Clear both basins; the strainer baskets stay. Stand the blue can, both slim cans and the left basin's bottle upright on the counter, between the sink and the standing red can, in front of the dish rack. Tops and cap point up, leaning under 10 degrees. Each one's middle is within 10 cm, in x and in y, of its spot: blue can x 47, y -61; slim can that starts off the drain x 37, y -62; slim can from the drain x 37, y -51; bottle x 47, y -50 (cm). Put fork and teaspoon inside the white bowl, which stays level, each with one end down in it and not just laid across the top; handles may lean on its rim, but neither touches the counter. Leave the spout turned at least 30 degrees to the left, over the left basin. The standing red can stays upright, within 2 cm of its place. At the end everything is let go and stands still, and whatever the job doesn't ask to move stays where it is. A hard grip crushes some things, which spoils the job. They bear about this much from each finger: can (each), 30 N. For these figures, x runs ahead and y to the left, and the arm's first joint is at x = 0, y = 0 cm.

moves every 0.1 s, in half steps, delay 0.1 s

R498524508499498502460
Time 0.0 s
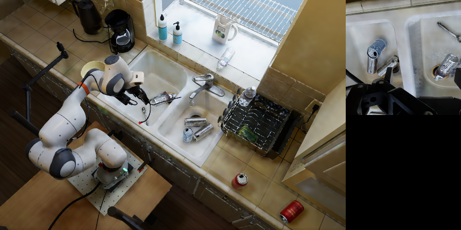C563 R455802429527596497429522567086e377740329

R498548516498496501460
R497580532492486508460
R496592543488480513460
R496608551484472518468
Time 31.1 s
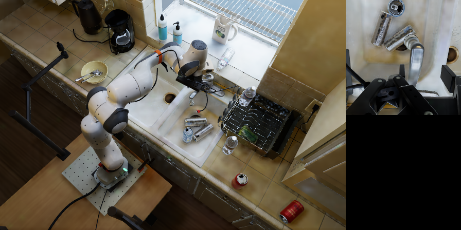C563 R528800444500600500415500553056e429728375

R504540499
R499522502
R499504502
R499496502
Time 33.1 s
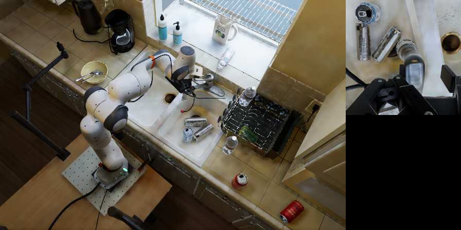C563 R513817460500600500447500585056e428728378

R463500566500540500500
R470500570498540499500
R474500572498542499500
R481500574498542499500
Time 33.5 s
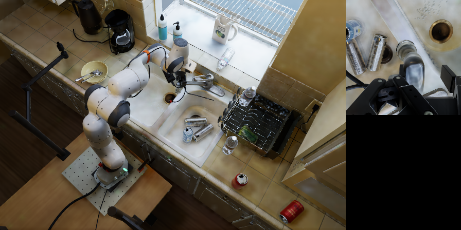C563 R507817473500600500472500596056e430730383

R485500575500540500500
R492500566500534500500
R497500555498528499500
R501500540498522499500
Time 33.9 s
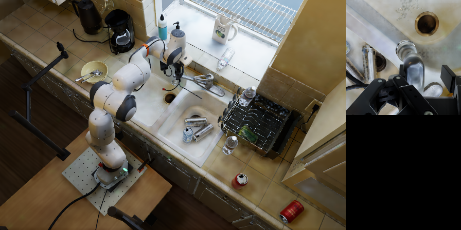C563 R504817487499600500500500600056e434734390

R503500534500516500500
R503500518501508498500
R503500505
hold
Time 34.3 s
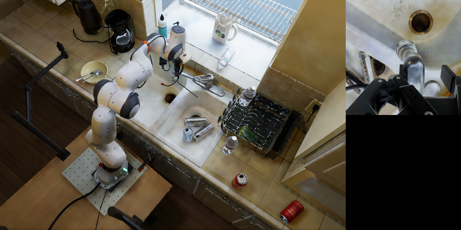C563 R505817490499600500505500600056e436735393

hold
R502474501
R502448501
R500432494499502502500
R500438485
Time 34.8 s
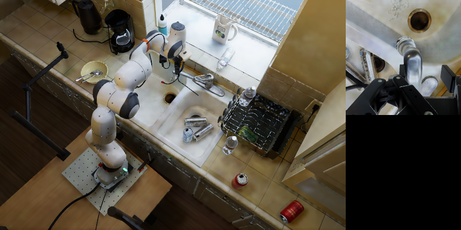C563 R505808490500600500505500600056e435735392

R506462464500506506500
R509476444502508509500
R515498411501514511532
R514512392503518513532
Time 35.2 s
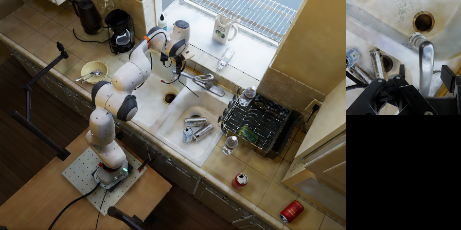C563 R507802478494600500513500599059e433732387

R513534381502518515529
R515544382502520515519
R521564390500520515510
R525574397503520513500
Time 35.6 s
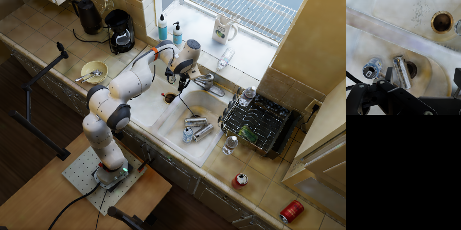C563 R511811453483599502528503596088e430729378

R531582407504522509500
R533586412502524507500
R534590416502524507500
R537594419502522507500
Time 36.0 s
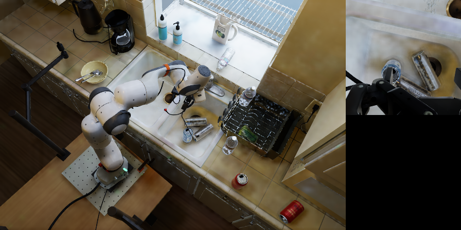C563 R518829433477597507544504589088e433729375

R539598422503522505500
R536596423503524503500
R528592429503522503500
R525588432501520502500
